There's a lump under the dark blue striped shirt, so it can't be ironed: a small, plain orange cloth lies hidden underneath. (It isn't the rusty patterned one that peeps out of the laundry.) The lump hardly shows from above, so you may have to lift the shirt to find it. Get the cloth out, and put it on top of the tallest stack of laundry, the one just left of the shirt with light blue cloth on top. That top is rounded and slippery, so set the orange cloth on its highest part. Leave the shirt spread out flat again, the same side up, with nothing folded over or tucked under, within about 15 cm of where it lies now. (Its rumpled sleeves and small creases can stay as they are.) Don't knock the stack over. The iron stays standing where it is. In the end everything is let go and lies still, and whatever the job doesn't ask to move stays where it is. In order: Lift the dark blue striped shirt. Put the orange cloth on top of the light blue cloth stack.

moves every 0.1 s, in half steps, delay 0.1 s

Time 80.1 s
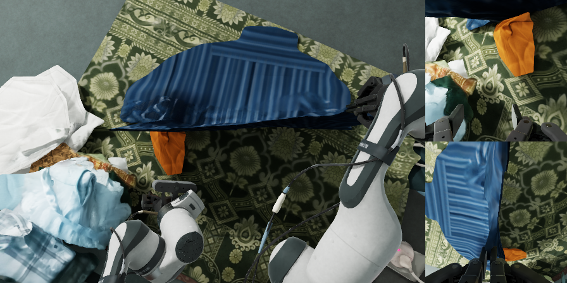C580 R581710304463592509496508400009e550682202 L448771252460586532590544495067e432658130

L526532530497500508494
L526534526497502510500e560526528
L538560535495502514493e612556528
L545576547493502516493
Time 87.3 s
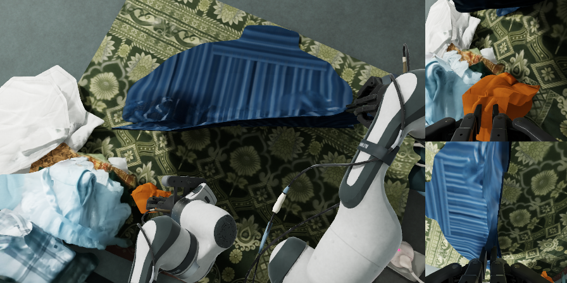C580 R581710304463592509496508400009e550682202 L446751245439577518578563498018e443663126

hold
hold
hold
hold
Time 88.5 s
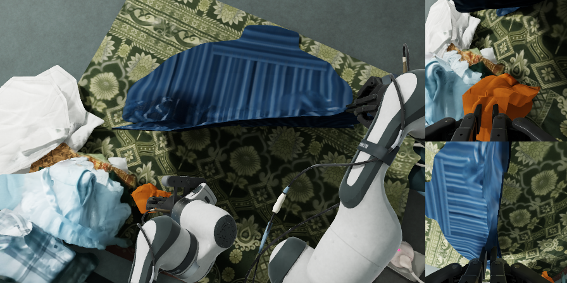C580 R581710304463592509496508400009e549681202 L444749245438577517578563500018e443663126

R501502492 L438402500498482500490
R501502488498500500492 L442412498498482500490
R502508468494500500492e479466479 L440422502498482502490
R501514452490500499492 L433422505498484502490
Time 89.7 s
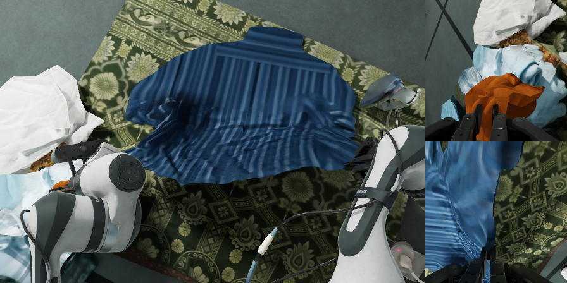C580 R583725265463593496494494400009e535657174 L397707251435575490571565528018e434659139

R496572410510498497492 L409482544498486502490
R498574410512498497492 L411484546498488502490
R500578416514498495492 L415490544500488500490
R499582422514498495492 L417494540500488500490
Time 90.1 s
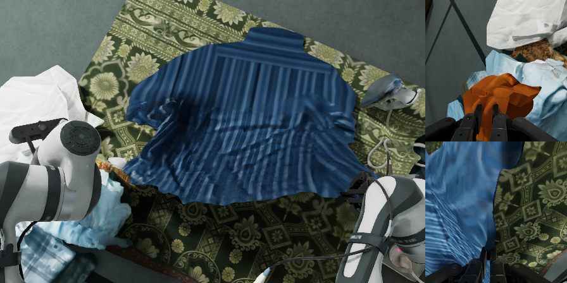C580 R583739246464593503495501400009e530652155 L377703259435574483567566535018e426658152

R499590430516498495492 L440514528500490502490
R498592438520498495492 L460532521500494502490
R498598442524498496492 L490552503500496500490
R498600446524498496492 L499562490
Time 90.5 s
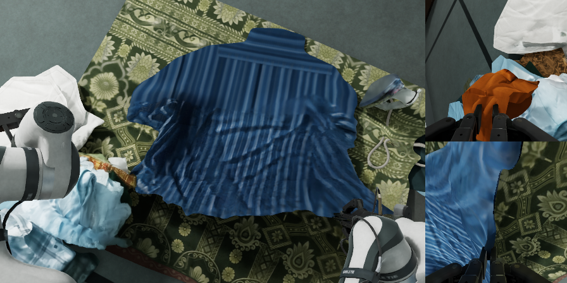C580 R583757231466593515496515401009e528651141 L365707264436573478563567539018e425660160

R500600448524498496492 L522572471
R499600450524498496492 L535574460e493484455
R497596454524498496492 L543570451e507488450
R497596458522498496492 L543562451
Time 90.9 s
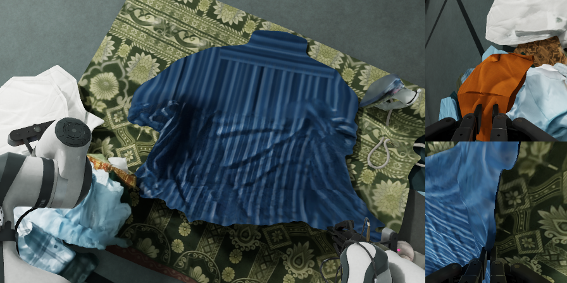C580 R584778220468590531497532405009e528651137 L370722257436574477563567540018e424658154

R498594468522498496492 L550558447
R500592472522498496492 L548560447
R499586480520496495492 L543558451
R499584482518496495492 L541556455
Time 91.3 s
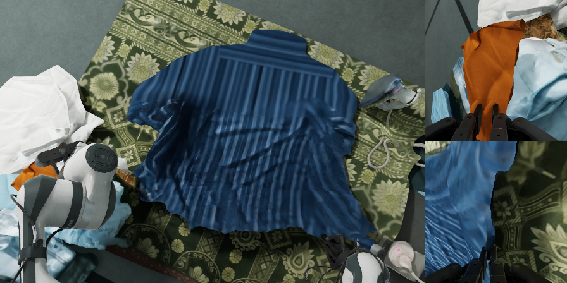C580 R584796212470584545498547412009e534652146 L380734246436573478563567540018e432659144

R499576488518496497492 L535550460
R499570488516498497492 L533546464
R499554488514498497492 L524538476
R497546490510498499492 L517534483
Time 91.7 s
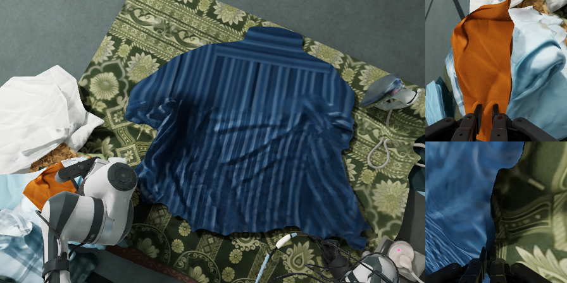C580 R584811209471579554500557418009e541657170 L387743238436573478563567540018e438660137

R497536490508498499492 L508520495
R497534488506498498492 L504508498
R494520494
R494508498
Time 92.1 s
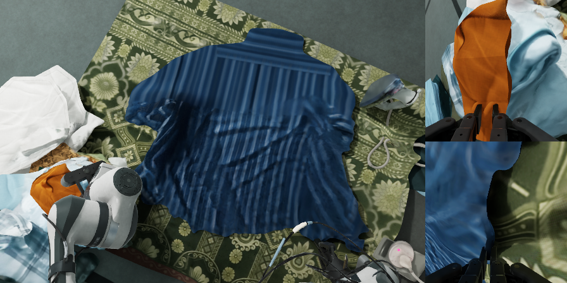C580 R584818207472576559501561421009e546663180 L388746236436574478563567540018e439661136

R496500502
R494502500
R494502500
R494502500
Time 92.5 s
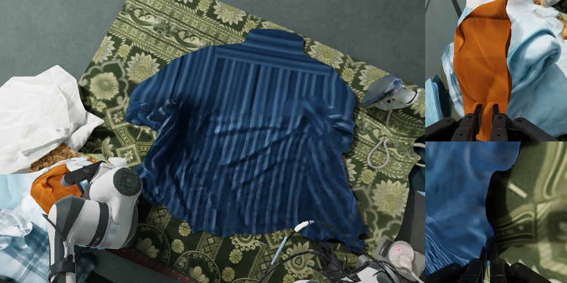C580 R584819207472576559501562421009e546664181 L389747236436574478563566540018e439661136

R496500498
hold
hold
hold
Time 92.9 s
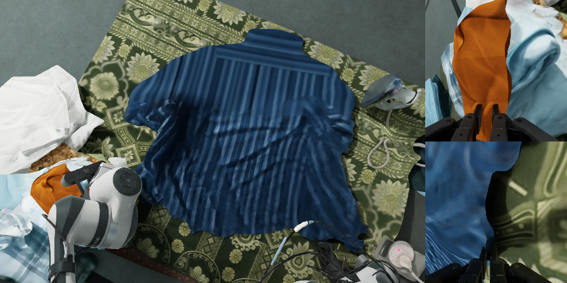C580 R583819206472576559501561421009e546664181 L389747236436574478563566540018e439661136

hold
R500498500500500500520 L500500502500500500521
R500498500500500500520 L500500502500500500521
R502492494500500500519 L502498502500500500530
R505486490500500500510 L504498500500500500521
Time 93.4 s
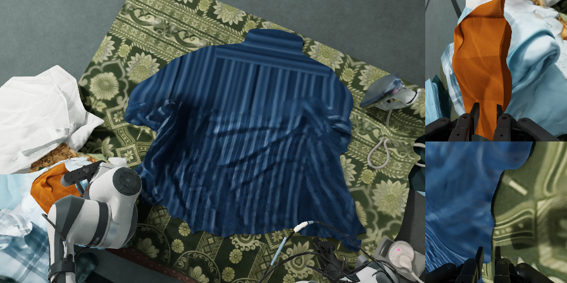C580 R583819206471576558502561421023e546663180 L389746236436574478563566540032e439661136

R509472487 L508492503500500500517
R509462485 L512486503498500500508
R513444485 L520472503498498500506
R515434485 L522466506
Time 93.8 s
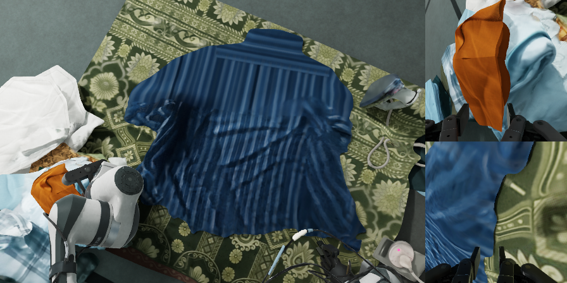C580 R585812203471576558502561421029e544659172 L391744237436574478564566540054e439661136

R511452493 L514476503
R512438497 L516464503
R516418501 L522446506
R518428505 L524436506
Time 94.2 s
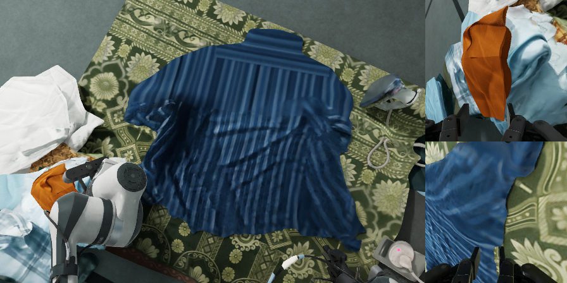C580 R588800202471576558502561421029e539653155 L394737238436574478563566540054e439661136

R504476494 L514454501
R492520493 L504474498
R501506508 L504476500
R506494504 L504478500
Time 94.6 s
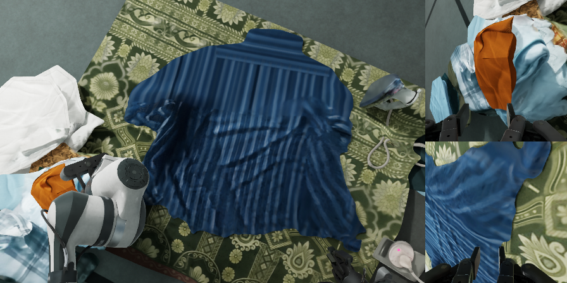C580 R589794202471576558502561421029e535652140 L397728239437574478563566540054e439661136

R502496498 L504482498
L502486498
L502484500
L502484500
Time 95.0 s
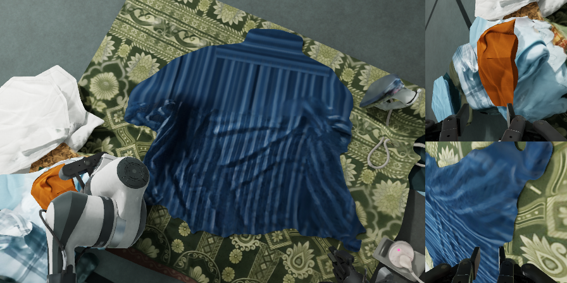C580 R589794202472576559502562421029e535652140 L398725239437574478563566540054e439661136

L500484500
L500490498
L498496498
hold
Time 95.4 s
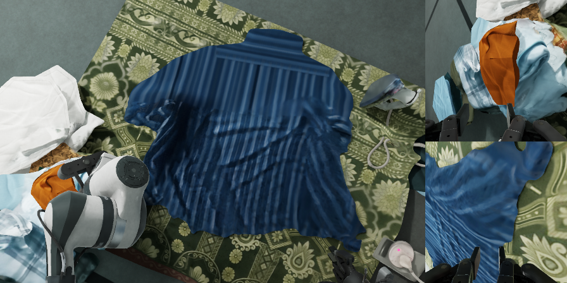C580 R589794202472576559502561421029e535652140 L399723240437574478564566540054e439661136

hold
hold
hold
hold
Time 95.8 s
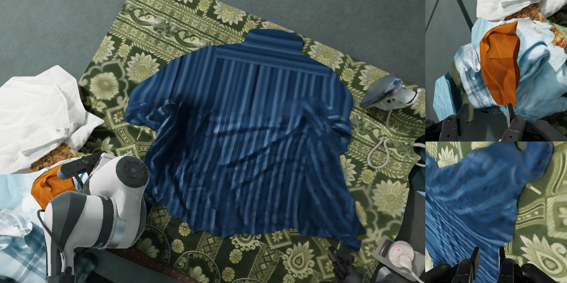C580 R589794202472576559502561421029e535652140 L399723239437574477563566540054e439661136

hold
hold
hold
hold
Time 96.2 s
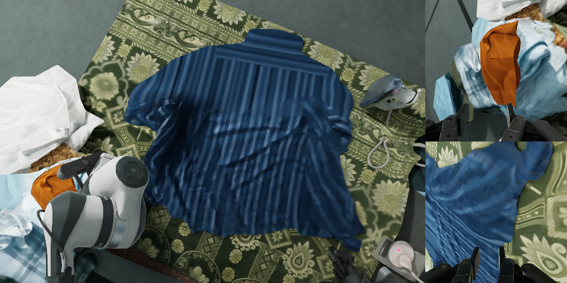C580 R589794202472576559502561421029e535652140 L398723239437574477563566540054e439661136

hold
hold
hold
hold
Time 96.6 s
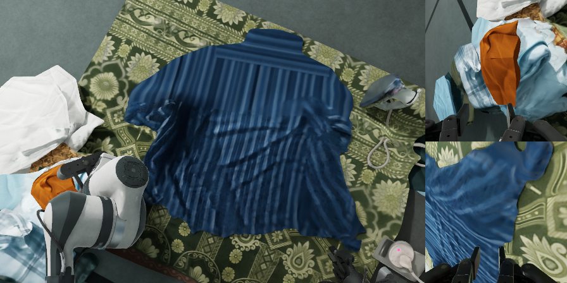C580 R589794202472576559502561421029e535652140 L398723239437574477563566540054e439661136

done
